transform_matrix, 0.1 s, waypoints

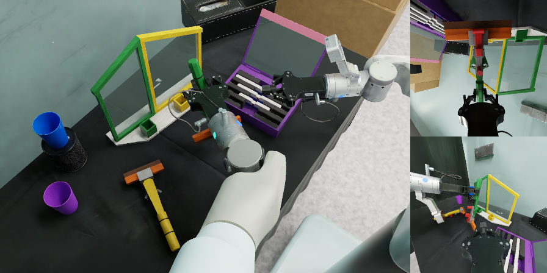R 432 -83 183, 78 61 -13, 62 -79 -1, 0. L 537 34 238, 83 -51 -24, 48 86 -17, 22. Camera 213 419 840, 33 -40 -86, -78 -63 0
right matrix: 0.111 0.618 0.778 0.432 0.077 -0.786 0.613 -0.083 0.991 -0.008 -0.135 0.183; gripper: 0.000
left matrix: -0.298 0.476 0.827 0.537 -0.028 0.862 -0.506 0.034 -0.954 -0.174 -0.244 0.238; gripper: 0.022

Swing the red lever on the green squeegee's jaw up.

right matrix: 0.141 0.607 0.782 0.442 0.096 -0.794 0.600 -0.057 0.985 -0.010 -0.170 0.186
left matrix: -0.248 0.516 0.820 0.536 -0.029 0.842 -0.539 0.034 -0.968 -0.157 -0.194 0.245; gripper: 0.000
